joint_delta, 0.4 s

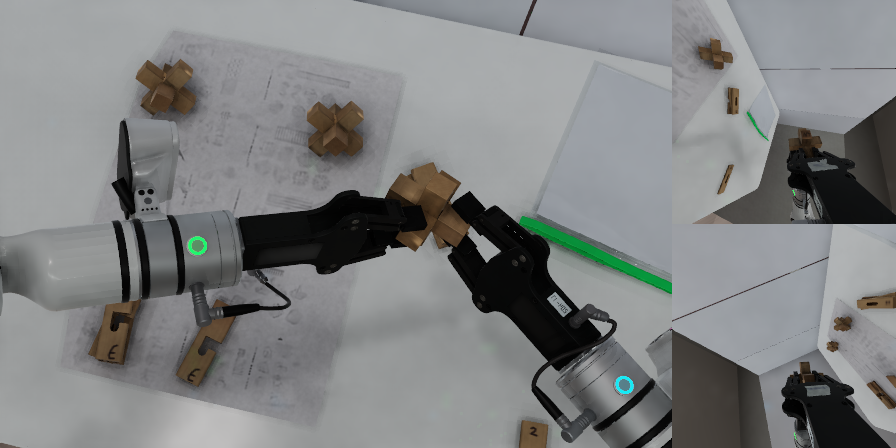R joints 17 78 -148 -88 34 -38 124, 382 -61 280, 59 80 -3, -30 19 -93, 30. L joints -10 -114 -84 -107 -78 57 133, 363 -17 289, 42 -85 -30, 29 -19 94, 19. Camera 157 -17 949, 28 7 -96, 26 -97 0

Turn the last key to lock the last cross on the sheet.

R483469490488489481507501 L500500499500500499501481
